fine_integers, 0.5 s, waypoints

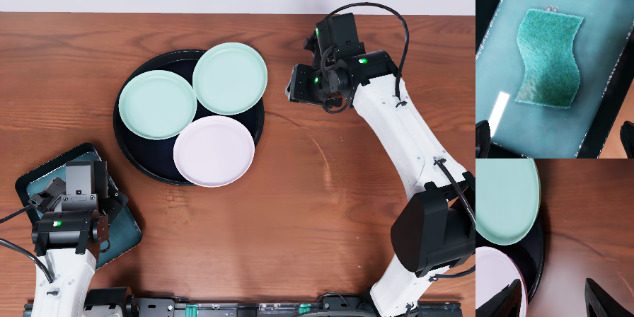R 438 -103 160, 36 28 -89, -2 -95 -30, 44. L 184 310 116, 27 32 -91, 83 -56 5, 90. Camera 25 41 893, 34 -2 -94, 0 -100 2
43807,-10295,16013,-27927,1102,-5189,4393,18442,31029,11596,-25755,-13924,-5897,8953

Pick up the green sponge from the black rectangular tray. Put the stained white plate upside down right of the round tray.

49802,-5169,8922,-27949,2423,-2778,3662,19294,34083,6964,-24583,-14992,-5099,8666
